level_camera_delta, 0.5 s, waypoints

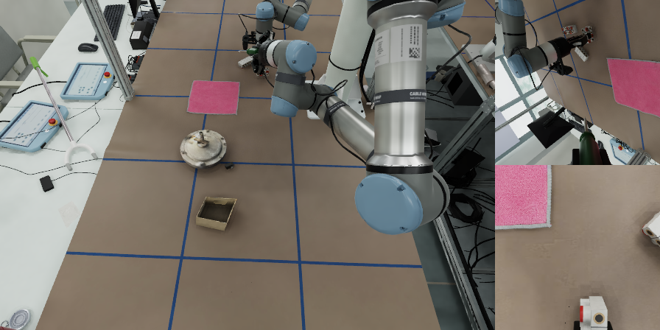R 71 959 1287, 0 100 -1, 7 1 100, 26. L 22 593 894, -36 48 80, -32 74 -59, 23. Camera 1002, 0 81 58, 100 0 0

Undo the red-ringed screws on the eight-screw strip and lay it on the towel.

R432388358464477551474 L500500500500500500477
